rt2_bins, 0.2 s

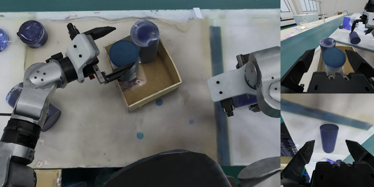R 163 -262 93, 1 -17 -99, 99 -13 3, 81. L 330 -35 134, 16 -96 -23, -99 -15 -5, 81. Camera 98 9 717, 21 -8 -97, -35 -94 0

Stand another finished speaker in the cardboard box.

0 128 128 128 128 128 128 1 128 130 131 151 118 116 0
